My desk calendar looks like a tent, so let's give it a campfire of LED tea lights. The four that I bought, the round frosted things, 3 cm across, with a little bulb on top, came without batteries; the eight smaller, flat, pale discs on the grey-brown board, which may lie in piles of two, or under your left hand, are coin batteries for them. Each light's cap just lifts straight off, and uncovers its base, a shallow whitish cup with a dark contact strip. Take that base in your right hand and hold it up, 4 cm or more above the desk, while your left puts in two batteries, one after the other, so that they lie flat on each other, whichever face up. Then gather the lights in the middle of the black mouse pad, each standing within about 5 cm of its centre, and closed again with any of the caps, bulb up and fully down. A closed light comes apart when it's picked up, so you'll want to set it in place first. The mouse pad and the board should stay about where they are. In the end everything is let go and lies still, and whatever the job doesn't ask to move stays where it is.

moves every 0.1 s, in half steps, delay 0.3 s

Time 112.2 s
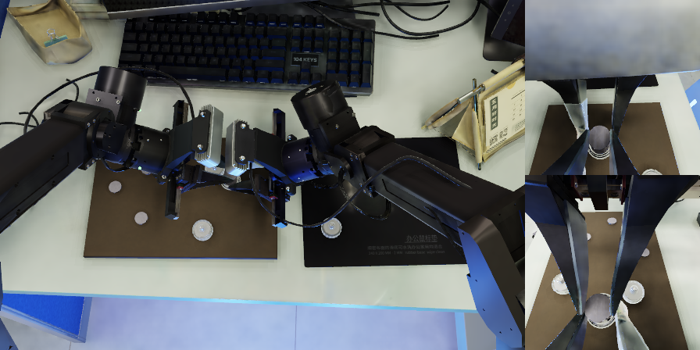C567 R478700332417555500501503600026 L478693332583556498498499400018

L496512501499498503490
L496510501
L498504501499498503504
hold
hold
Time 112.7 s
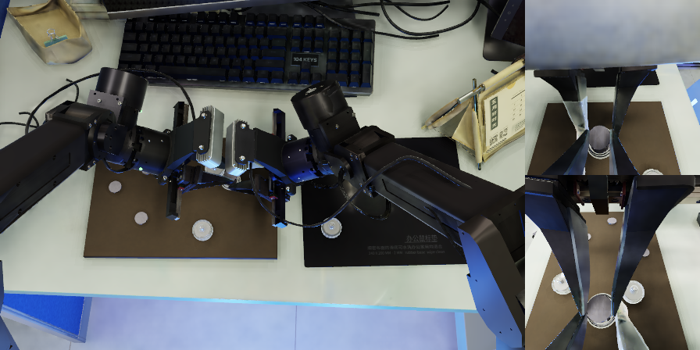C567 R478700332417555500501503600026 L478695332582557498498498400018

hold
hold
L500498500500500500515
L500500500500500500515
L500500500500500500509
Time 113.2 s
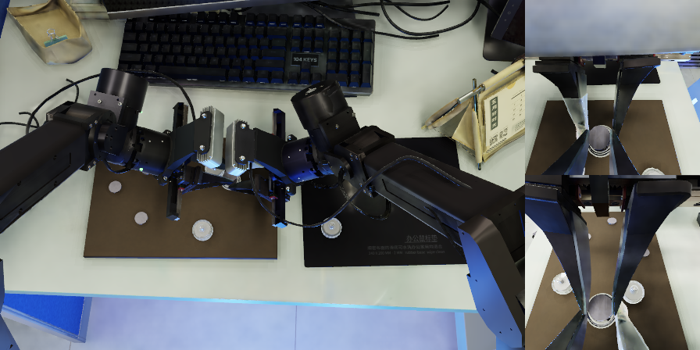C567 R478700332417555500501503600026 L478695332582558498499498400019

hold
hold
hold
L485494501
L471488501
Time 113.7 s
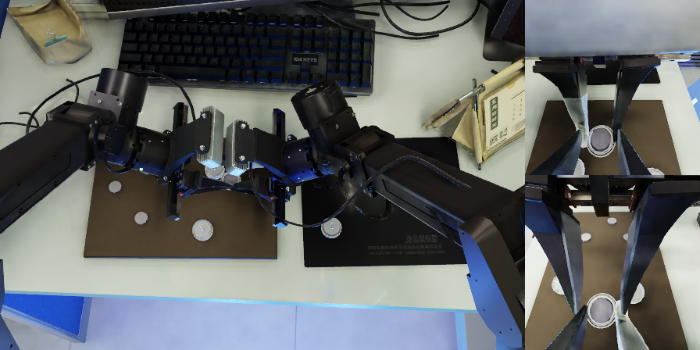C567 R478700332417555500501503600026 L478695332582558498499498400032

R514502497500508500490 L458490501502496499500
R528502497499516498490 L454498501502492499500
R542498500501524497490 L443506500500488500500
R548494505504530499490 L431510502500484500500
R544498504502528499490 L434508503500484500500
R544498504502528499490 L436508503500486500500
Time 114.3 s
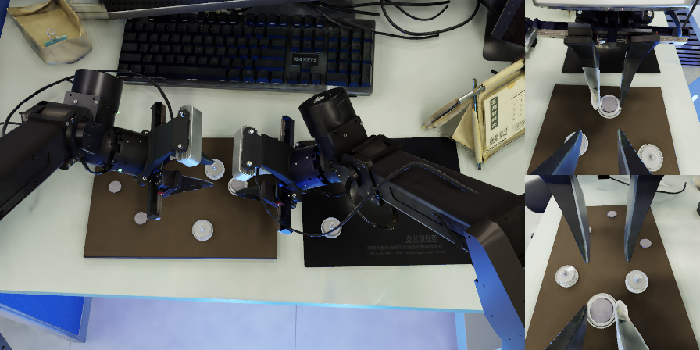C567 R483701330418556505508504600026 L468695332581559503505498400032

R547498503502530499490 L432510504500484500500
R548496505502530499490 L435510501500486500500
R548496505501530497490 L435512501501486502500
R550498504501532497490 L433514502501484502500
R547500503502530499490 L436514503501484502500
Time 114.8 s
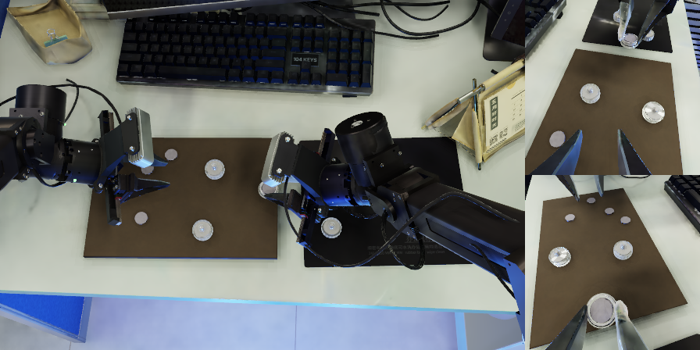C567 R493702329421558520527504596026 L452697333579560514519497402032

R548500505502530499490 L442528503501484502500
R550498504502532499490 L444544502501484504500
R548498505502530499490 L448548503499484504500
R556500502501534497490 L468554505501486504500
R566502501501540497490 L486558503501490502500
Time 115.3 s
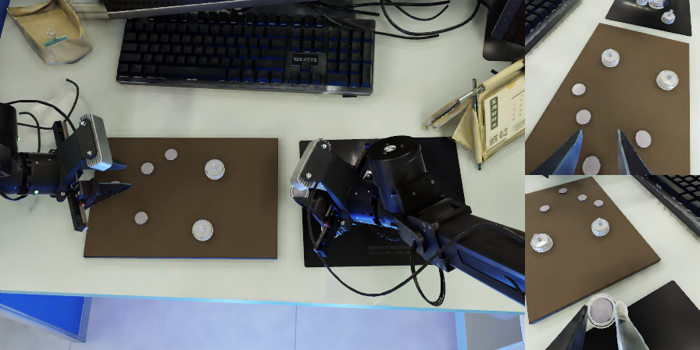C567 R506703327429559538550504587026 L436703334575562526534498406032

R572510501501544497490 L495540504500494500500
R569514504501542497490 L497516503
R544508506502528499490 L499504503
R530514507502524499490 L499504498
R527522504502526499490 L499504498
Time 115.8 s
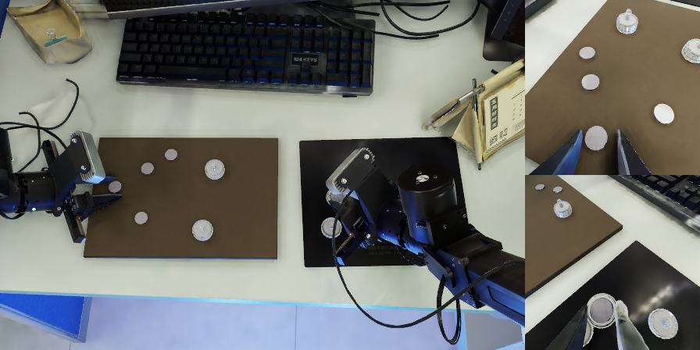C567 R519705326442561554570503571026 L431712334572563531541499409032

R527526504502526499490 L499504498
R523520505504522499490 L499504498
R513514506504516499490
R508514506502512499490
R506514504502510499490
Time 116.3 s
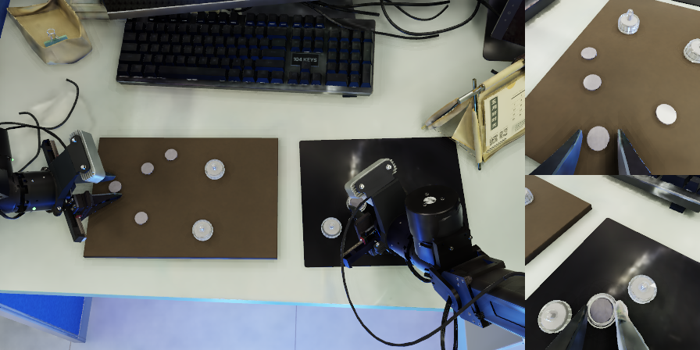C567 R526710325455562564583502556026 L431712335572562531541499409032

R506514504502508499490
R504512505503508501490
R506512504503510501490
R505508503504508499490
R505502503504506499490
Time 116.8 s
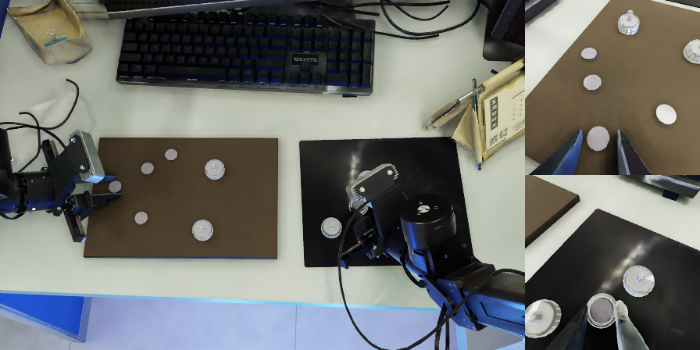C567 R527714326458562566585502552026 L431712335572562532541499409032

R505502503
R505502503
R505502503
R504502501
R506502500
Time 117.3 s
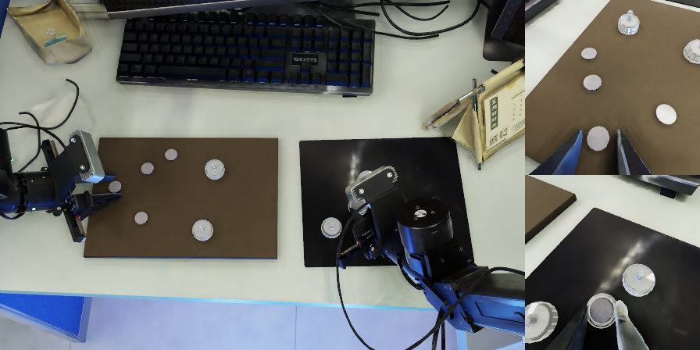C567 R526715326459561568586502551026 L431712335572562532541499409032

R504502501
R504502501
R504502501
R504502501
R502502499499502498515
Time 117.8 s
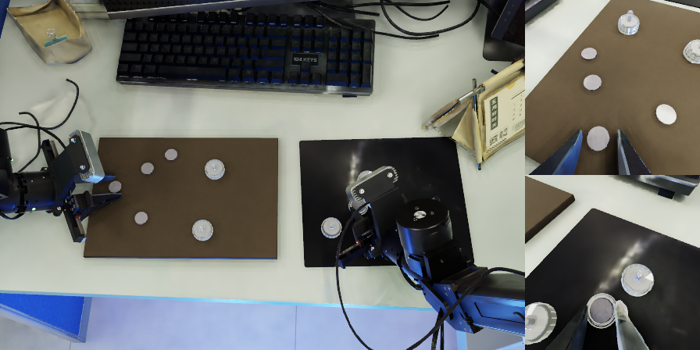C567 R527715326460561568587501550026 L431712335572562532541499409032

R502502499499500498515
R500502500498500501511
R494502496
R494502496
R495500497
R495500497
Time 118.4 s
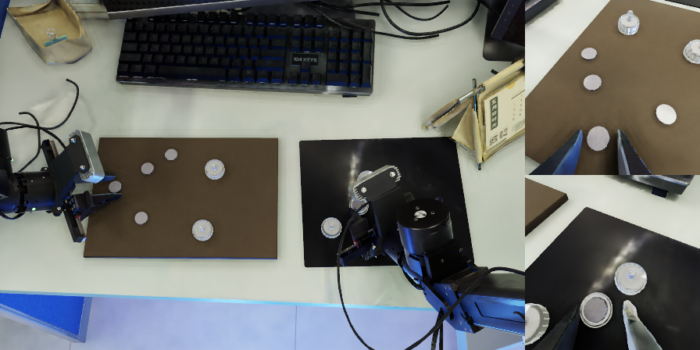C567 R528715326462561569588500548040 L431712335572562532541499409032

R495486497
R497472497
R496454501
R497442503504498499500
R470454499504494499500
R443468494501488497500
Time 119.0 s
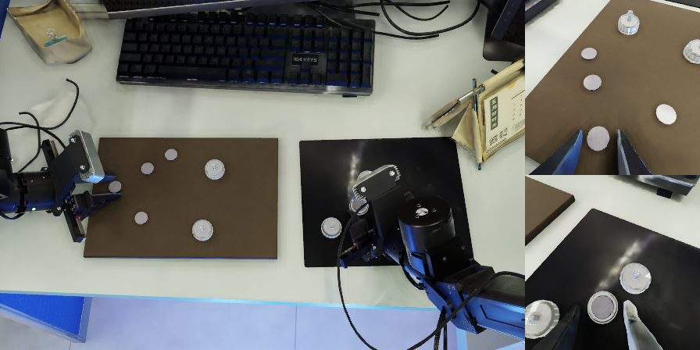C567 R527712325460562567587502550040 L431712335572562532541499409032

R436476492501488497500
R437484496504490499500
R435492496504490499500
R434494497504490499500
R432490498504492501505
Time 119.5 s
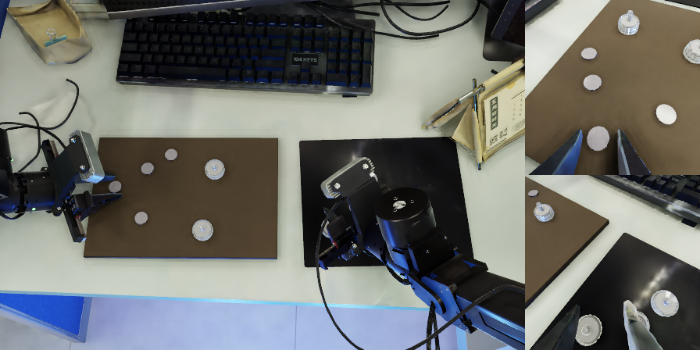C567 R514704323452562562580502560040 L431712335572562532541499409032

R429492497504492501505
R432492498504490501500
R432492498504490501500
R430492498504490501500
R429492497504490501500
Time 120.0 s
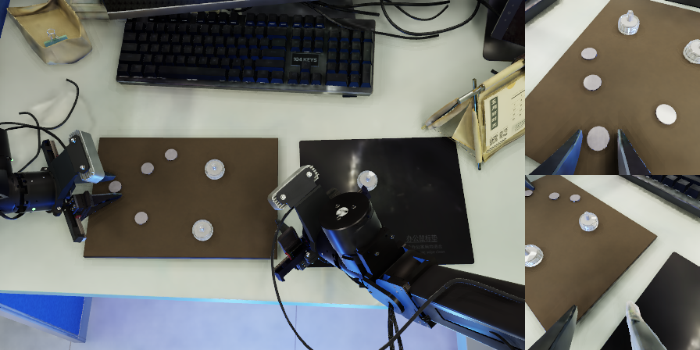C567 R498704320446563556573502568044 L431712335572562532541499409032

R432492498504490501500
R439492500504492501500
R449492500504494501500
R458492501504496499500
R472492503504498501500
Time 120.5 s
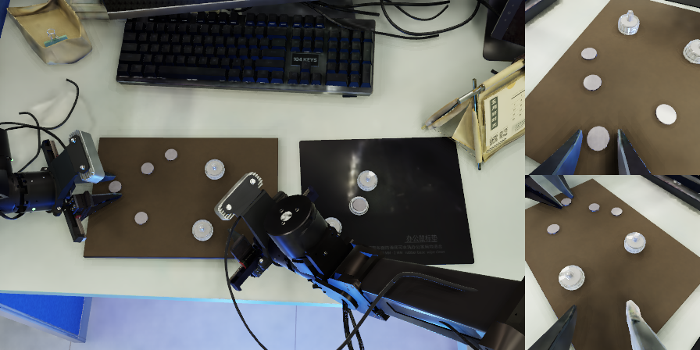C567 R479705317439563548564503577044 L431712335572562532541499409032

R479492505504498501500
R479492507
R479492507504498501500
R483492506
R483492506
